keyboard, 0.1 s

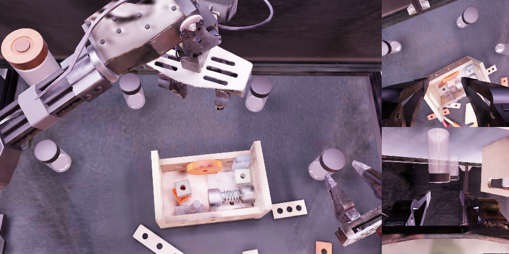R 273 631 157, -41 23 88, -91 -1 -42, 52. L 14 521 255, 13 99 8, 93 -10 -36, 52. Camera 752, 0 93 36, 100 0 0

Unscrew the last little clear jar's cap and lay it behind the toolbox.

R> d1 f11 s2 e1
